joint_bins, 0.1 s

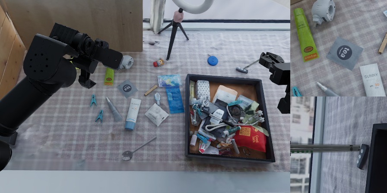R joints -27 -62 11 -91 114 -49 12, 638 -480 189, 85 -3 -53, -1 100 -7, 12. L joints -70 37 -59 -93 -31 25 -93, 574 152 199, 32 -6 -95, -87 38 -32, 108. Camera 155 3 863, 42 -2 -91, -1 -100 2

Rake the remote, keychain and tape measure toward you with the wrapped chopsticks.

126 128 128 128 128 126 128 0 128 128 128 128 128 128 128 255
